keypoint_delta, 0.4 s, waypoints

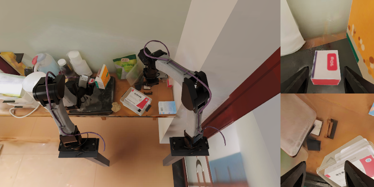R 62 772 523, -5 99 14, 25 14 -96, 51. L -328 877 582, 31 40 86, 95 -2 -33, 44. Camera 922, 1 87 50, 100 -1 0

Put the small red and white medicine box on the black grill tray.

R509554504521507492512497480 L497484488499500503489500502
